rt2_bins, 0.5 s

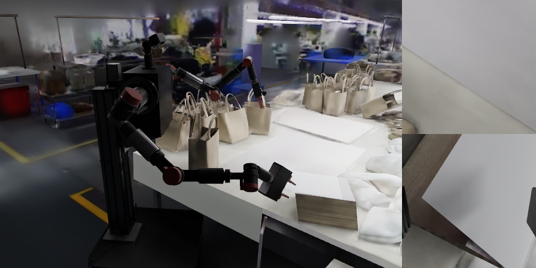R 667 -264 147, 64 50 -58, 45 37 81, 55. L 595 468 339, 32 -2 -95, -2 -100 2, 70. Camera 397 -1435 821, -9 93 -34, 99 10 0

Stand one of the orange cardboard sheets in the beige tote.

0 125 136 134 136 117 146 58 128 128 128 128 128 128 0
